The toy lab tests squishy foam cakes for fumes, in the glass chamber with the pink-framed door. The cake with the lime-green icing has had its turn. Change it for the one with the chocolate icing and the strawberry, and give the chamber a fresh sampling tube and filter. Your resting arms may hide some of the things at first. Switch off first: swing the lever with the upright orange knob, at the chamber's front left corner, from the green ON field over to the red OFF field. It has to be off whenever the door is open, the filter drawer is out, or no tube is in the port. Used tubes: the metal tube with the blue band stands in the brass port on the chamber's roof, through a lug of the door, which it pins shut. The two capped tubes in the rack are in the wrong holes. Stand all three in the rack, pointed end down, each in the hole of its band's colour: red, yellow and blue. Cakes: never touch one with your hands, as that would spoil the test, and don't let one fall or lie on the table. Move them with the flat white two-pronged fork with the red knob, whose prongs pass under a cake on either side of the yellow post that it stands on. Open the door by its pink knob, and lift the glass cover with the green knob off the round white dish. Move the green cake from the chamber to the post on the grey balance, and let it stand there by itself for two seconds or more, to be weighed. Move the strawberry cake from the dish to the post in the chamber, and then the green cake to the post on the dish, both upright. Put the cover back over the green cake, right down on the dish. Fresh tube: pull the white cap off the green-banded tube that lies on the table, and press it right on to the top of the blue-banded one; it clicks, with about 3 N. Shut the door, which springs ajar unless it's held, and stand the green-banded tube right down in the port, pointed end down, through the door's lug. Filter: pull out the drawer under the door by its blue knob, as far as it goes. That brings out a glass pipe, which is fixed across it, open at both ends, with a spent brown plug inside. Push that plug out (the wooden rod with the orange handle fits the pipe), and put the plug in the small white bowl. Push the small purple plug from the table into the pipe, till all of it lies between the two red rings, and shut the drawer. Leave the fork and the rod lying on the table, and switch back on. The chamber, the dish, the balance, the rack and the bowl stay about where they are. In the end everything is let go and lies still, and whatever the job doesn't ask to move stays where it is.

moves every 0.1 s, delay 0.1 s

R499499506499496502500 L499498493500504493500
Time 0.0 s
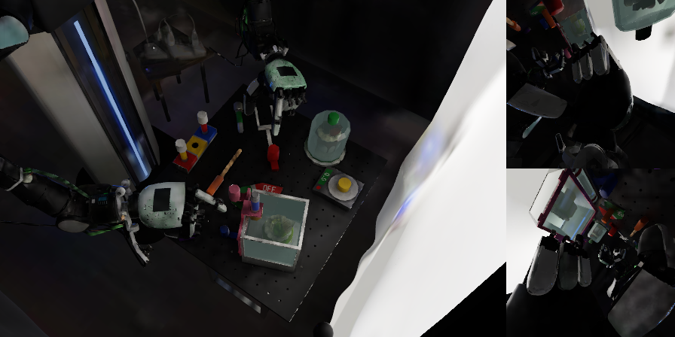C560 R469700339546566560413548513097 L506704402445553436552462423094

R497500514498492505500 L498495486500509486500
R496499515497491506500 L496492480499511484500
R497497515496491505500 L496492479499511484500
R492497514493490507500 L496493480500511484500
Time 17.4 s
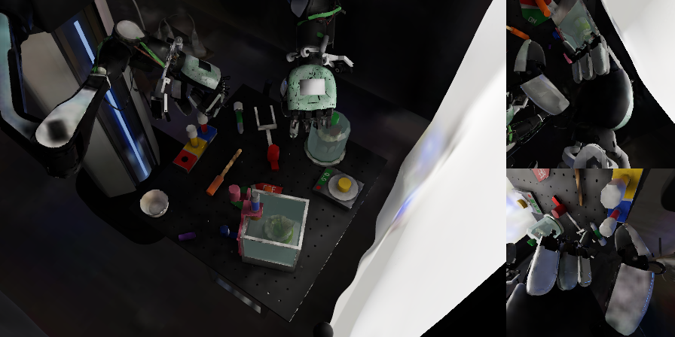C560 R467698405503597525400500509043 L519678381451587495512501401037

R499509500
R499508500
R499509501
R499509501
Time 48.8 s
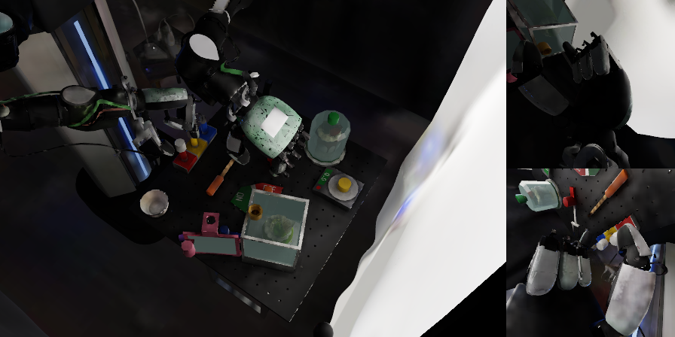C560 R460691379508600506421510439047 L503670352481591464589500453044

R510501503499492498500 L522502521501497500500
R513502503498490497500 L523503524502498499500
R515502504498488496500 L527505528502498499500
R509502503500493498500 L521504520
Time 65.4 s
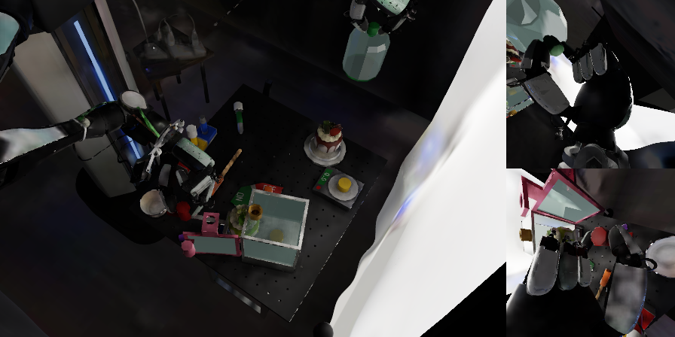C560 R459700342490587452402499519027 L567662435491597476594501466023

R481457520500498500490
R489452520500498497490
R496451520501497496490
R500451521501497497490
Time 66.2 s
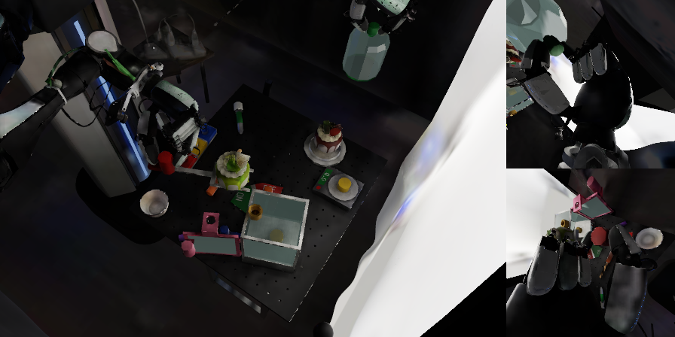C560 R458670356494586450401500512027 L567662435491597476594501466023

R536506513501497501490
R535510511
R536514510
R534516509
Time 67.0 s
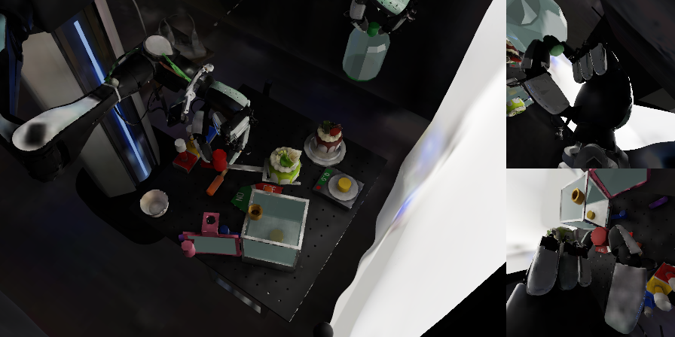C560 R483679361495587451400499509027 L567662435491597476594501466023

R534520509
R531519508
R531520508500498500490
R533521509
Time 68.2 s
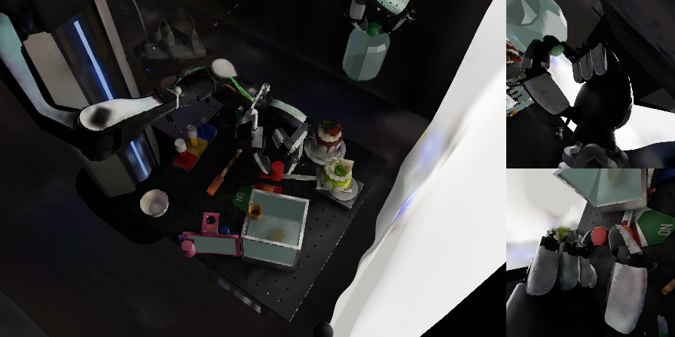C560 R513698365496587451400499506027 L567662435491597476594501466023

R513508505
R510507505
R509505505
R508505504
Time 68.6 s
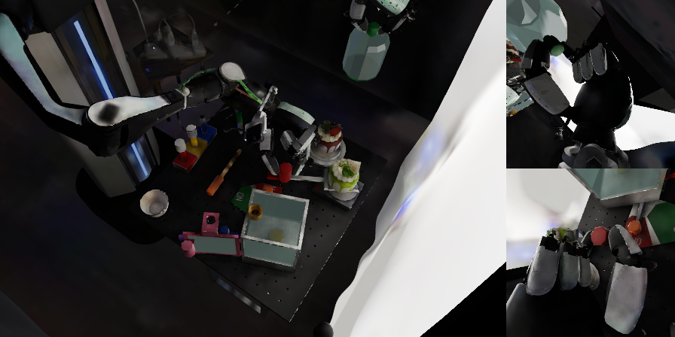C560 R518701365497587451400499505027 L567662435491597476594501466023

R508505504
R508505503
R507504503
R504502503
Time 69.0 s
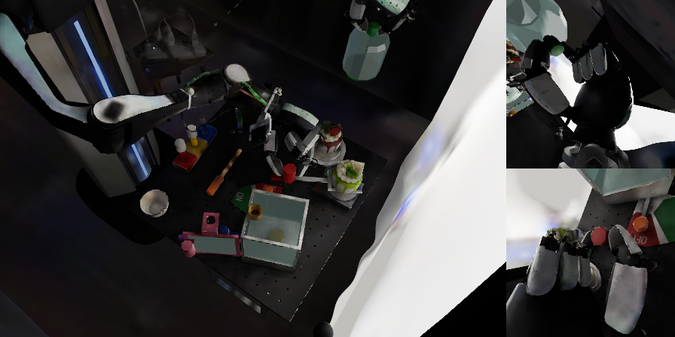C560 R520702366497587451400499505027 L567662435491597476594501466023

R502500503
R501500503
R501500502
R501500502
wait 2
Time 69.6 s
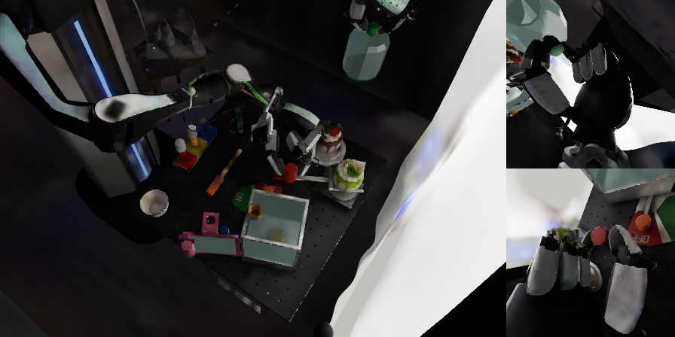C560 R521702366497587451400499505027 L567662435491597476594501466023

hold
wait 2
R500505500500499500490
R501509501
R500508500
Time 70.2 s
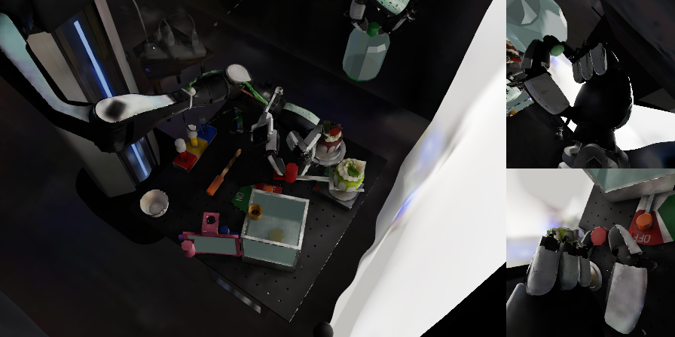C560 R521703366498587451400500504027 L567662435491597476594501466023

R500507500
R500507500
R500507500
R499508500
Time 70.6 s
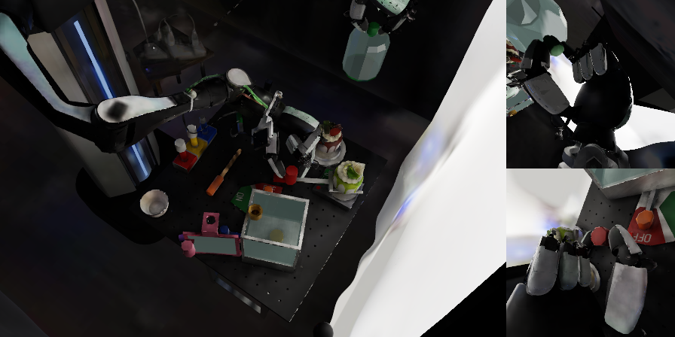C560 R521706366498587451400499504027 L567662435491597476594501466023

R500508501
R500508501
R499505501
R499502500
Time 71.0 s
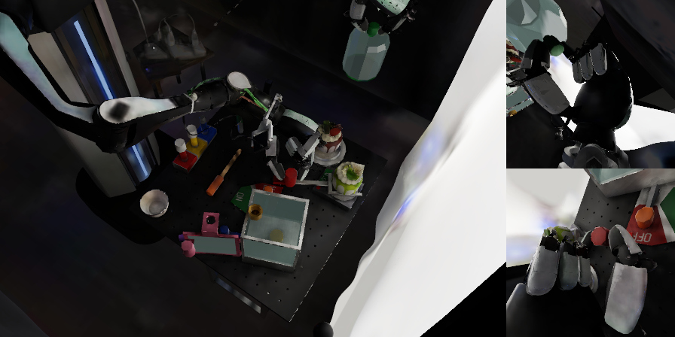C560 R521709366498587451400499504027 L567662435491597476594501466023

hold
hold
R491500501
R483501502
R471501502
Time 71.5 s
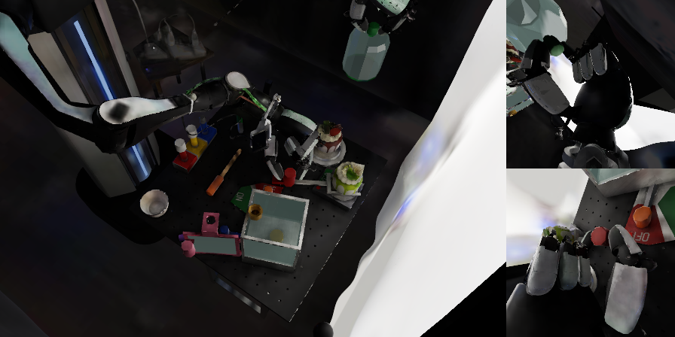C560 R519709367498587451400500504027 L567662435491597476594501466023

R463501500
R472501498
R472499499
R467496502
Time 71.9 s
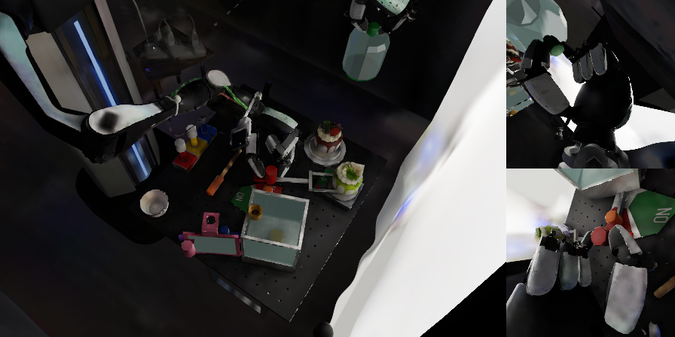C560 R509709369498587451400499503027 L567662435491597476594501466023

R472496501
R471486512
R466474523
R469474530
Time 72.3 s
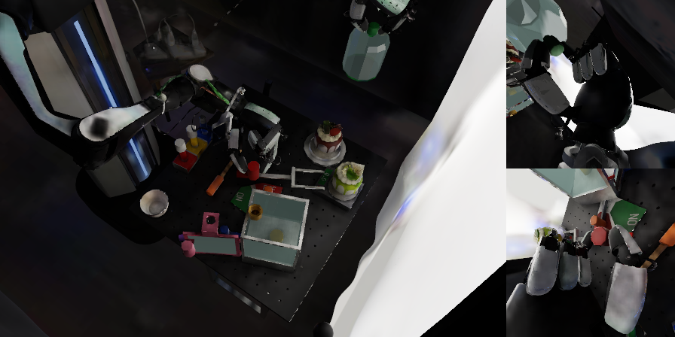C560 R497706371497587450400499505027 L567662435491597476594501466023

R475482533500500499490
R479489534
R489503535
R500515537
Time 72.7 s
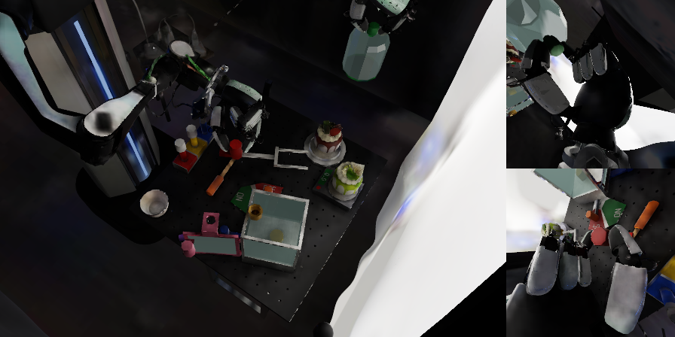C560 R488699382497586450400500506027 L567662435491597476594501466023

R504520536
R502516525
R503514520
R504513517
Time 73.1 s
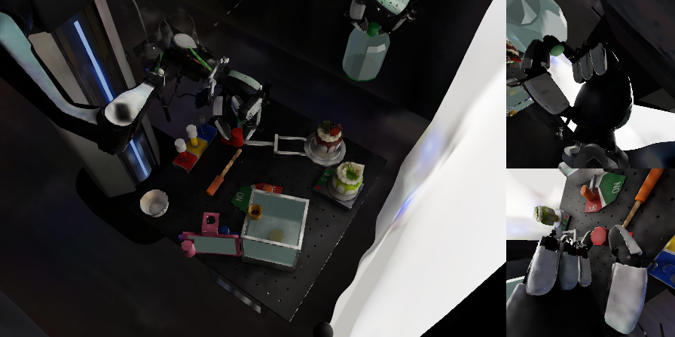C560 R490705393498587450400500504027 L567662435491597476594501466023

R504513514
R503512513
R503509511
R502507509
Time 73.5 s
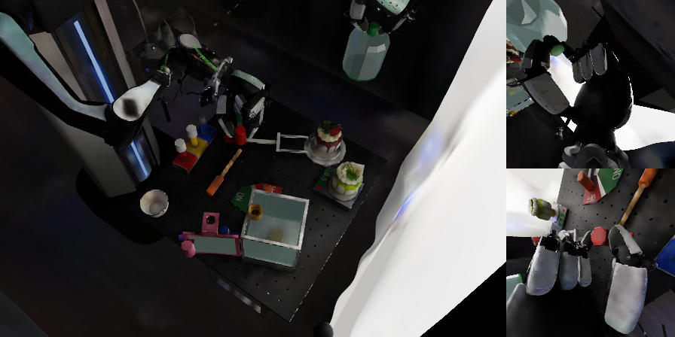C560 R491709397498587450400500505027 L567662435491597476594501466023

R502507507
R501507507
R501506507
R501506507
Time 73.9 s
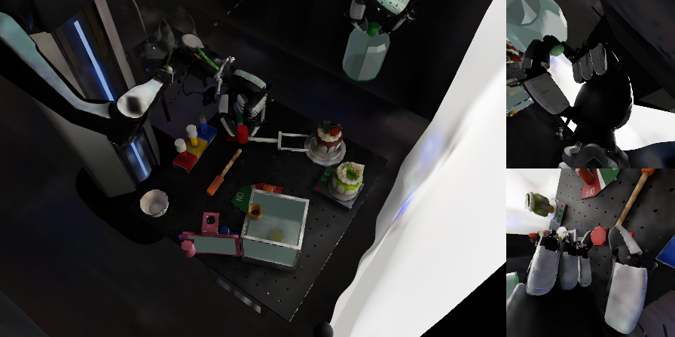C560 R492711400498587450400500505027 L567662435491597476594501466023

R501504505
R500502502
hold
hold
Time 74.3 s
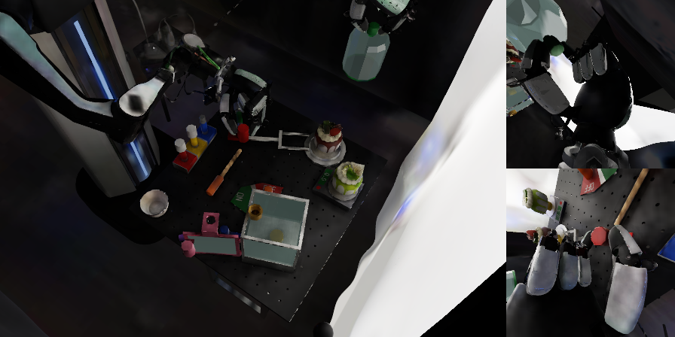C560 R493712401498587450400500504027 L567662435491597476594501466023

hold
R509501499500501501490
R518501499
R526499498
R529498498
R529499498
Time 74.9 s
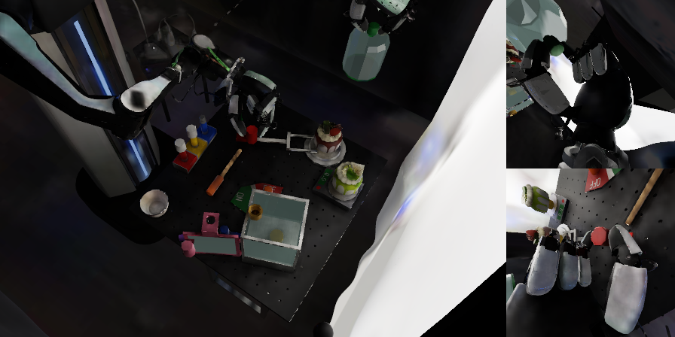C560 R500713400497587450400499505027 L567662435491597476594501466023

R527499498
R518499499
R515498500
R514498500
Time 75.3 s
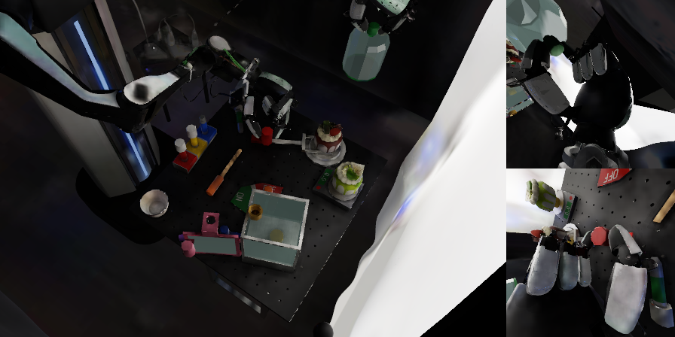C560 R508712399496586450400499505027 L567662435491597476594501466023

R514497500
R509497501
R504494501
R501491501
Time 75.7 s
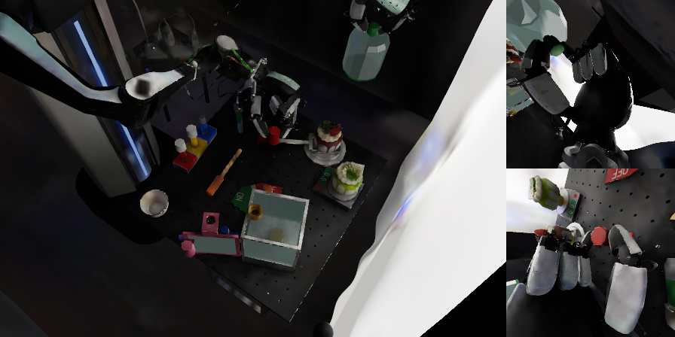C560 R512712399497587450400499505027 L567662435491597476594501466023

R500488501
R500487500
R500492500
R501495498
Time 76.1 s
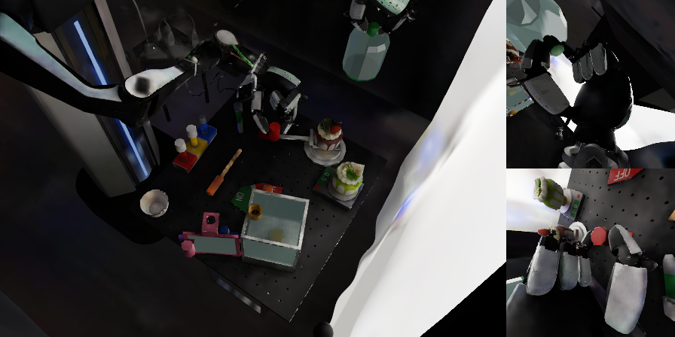C560 R513708400497587450400499505027 L567662435491597476594501466023

R500498498
R500498498
R500498499
R500498499
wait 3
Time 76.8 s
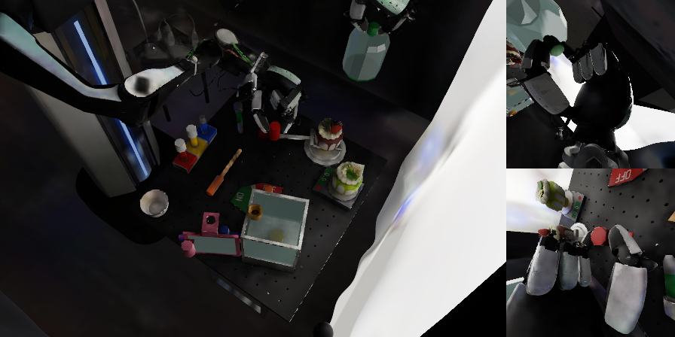C560 R513708399496587450400499505027 L567662435491597476594501466023

hold
R498490499
R496480497501501499490
R486476492
R476478487
R472486485
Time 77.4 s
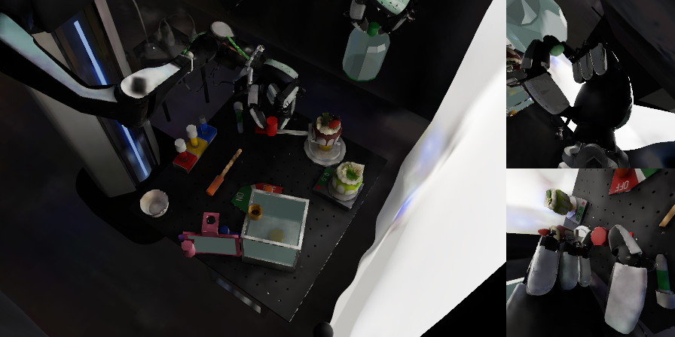C560 R509701398497587451400500506027 L567662435491597476594501466023

R470489483
R469487483500502500490
R471487484
R470488484
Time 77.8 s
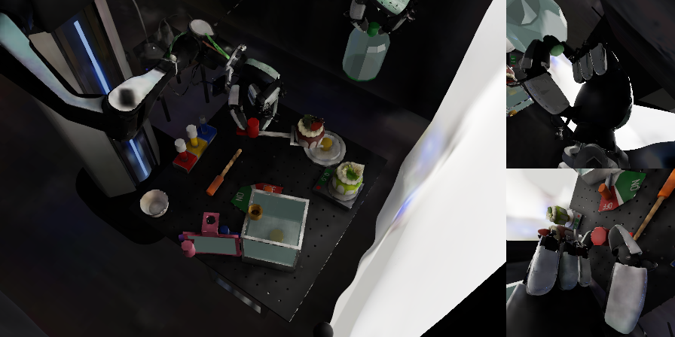C560 R498696393496587451400500507027 L567662435491597476594501466023

R468488484
R470490484
R470490483
R468491482
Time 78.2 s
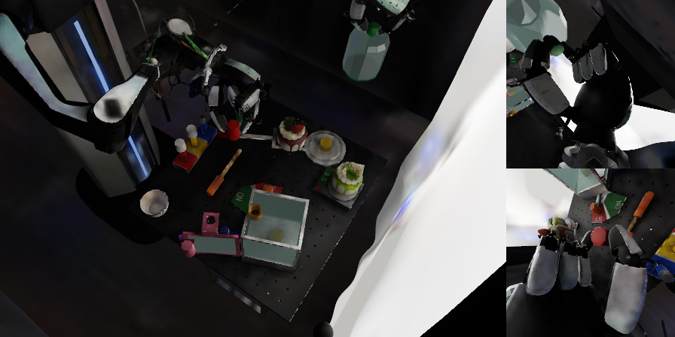C560 R486691388496587451400500507027 L567662435491597476594501466023

R470492483501500501490
R470494481502498501490
R468496479502497500490
R469497479
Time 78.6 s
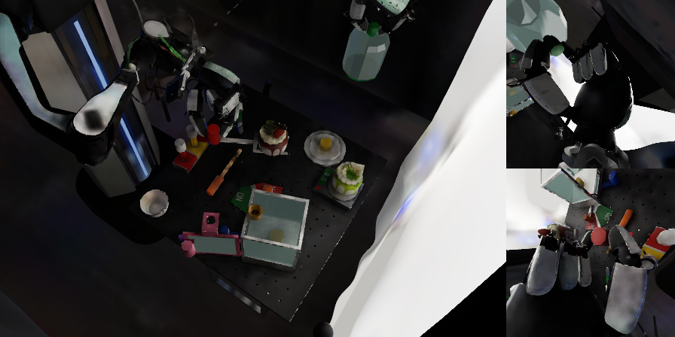C560 R475688383497588452400499505027 L567662435491597476594501466023

R469499476
R469499474500501501490
R472499474
R473499473500504500490
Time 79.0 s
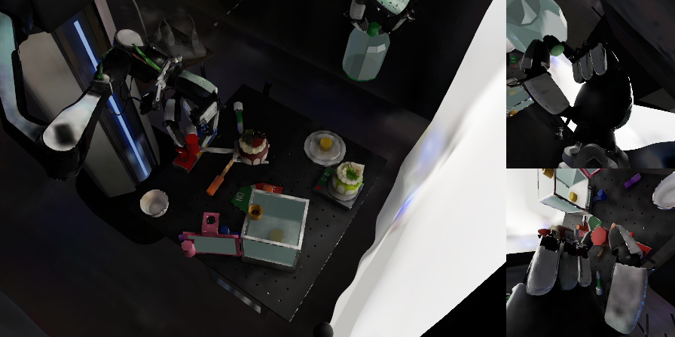C560 R464687375497588453400499504027 L567662435491597476594501466023

R472499471499505500490
R473500473498505501490
R474502471498506501490
R475503469498506500490
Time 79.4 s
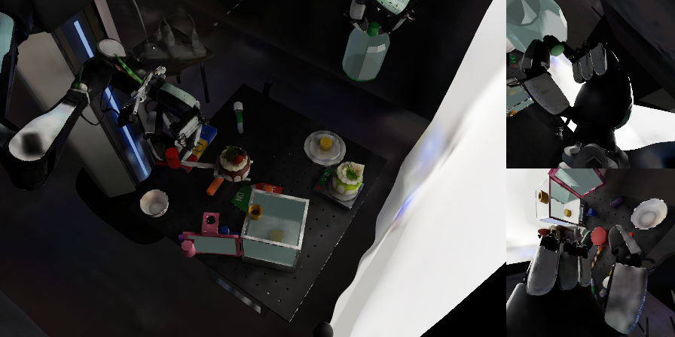C560 R454687366495588452400499509027 L567662435491597476594501466023

R477504470498505500490
R484511468498505501490
R492516468498505501490
R496516471498504502490
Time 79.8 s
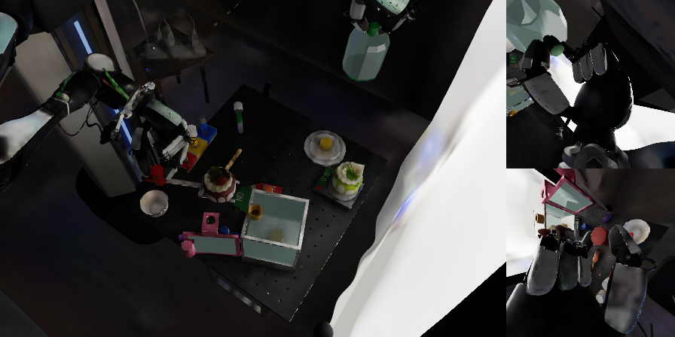C560 R448690356493588452401500514027 L567662435491597476594501466023

R500515475499503501490
R503513481
R504511485
R503510488
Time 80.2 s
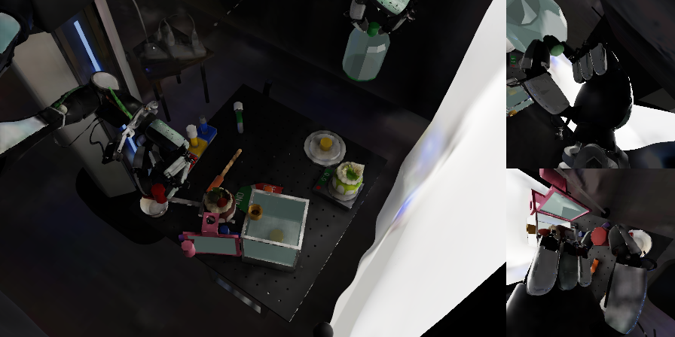C560 R448695349492588452401500517027 L567662435491597476594501466023

R502508490
R502507492
R502506493499501501490
R502506493
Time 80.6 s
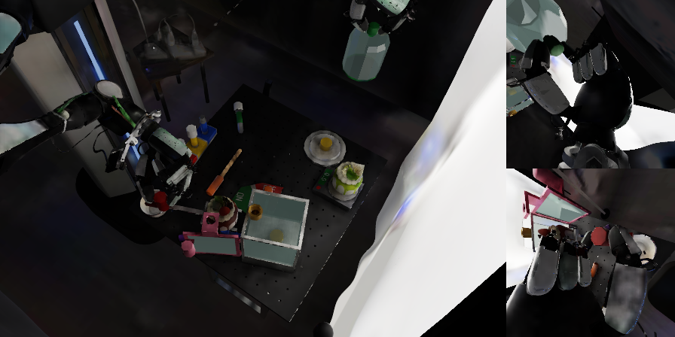C560 R449698346491587452402500517027 L567662435491597476594501466023

R502507494
R502506495
R501504497
R500502499
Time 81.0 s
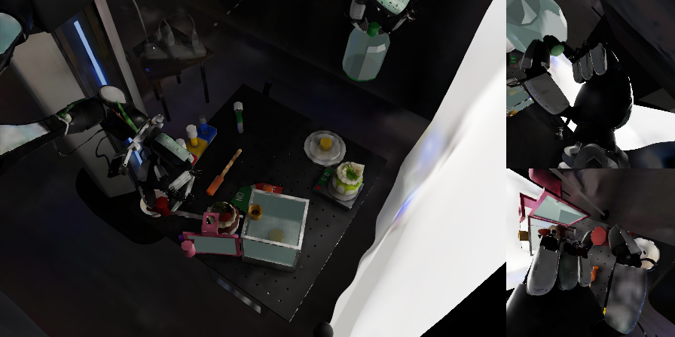C560 R450699344490587452402499518027 L567662435491597476594501466023

hold
hold
R510502498
R520502496
R528501495
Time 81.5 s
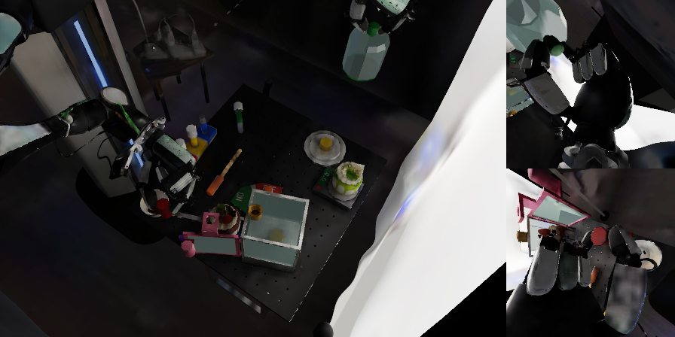C560 R452700343490587451402499518027 L567662435491597476594501466023

R531501495
R532501495
R532500494
R532500495
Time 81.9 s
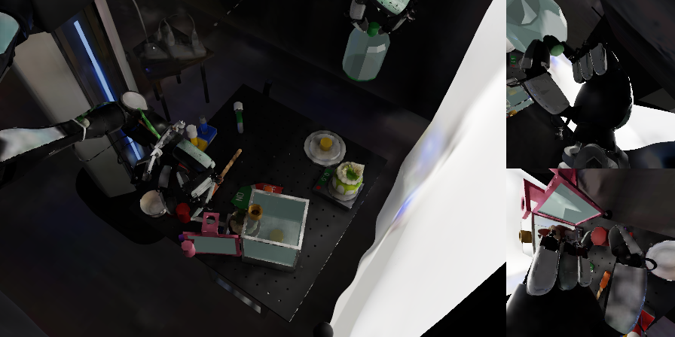C560 R463700340490587451402499518027 L567662435491597476594501466023

R531500495
R521501497
R518501498
R517501498
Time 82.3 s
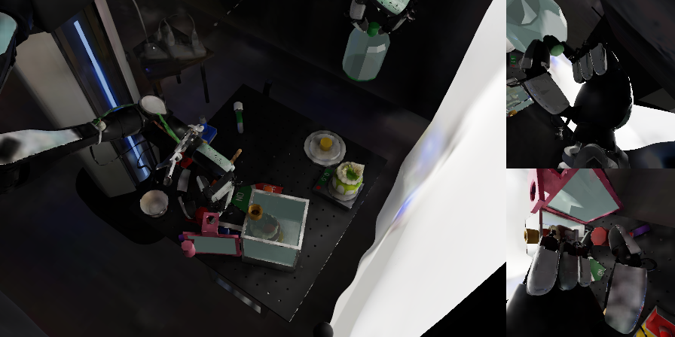C560 R472700338490587451402499519027 L567662435491597476594501466023

R518500498
R514500498
R508504500
R504507500
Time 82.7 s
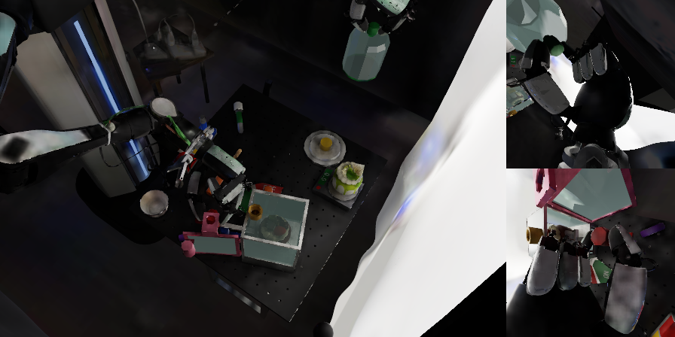C560 R477700337490587451402499519027 L567662435491597476594501466023

R502508501
R501508501
R501508501
R501509501
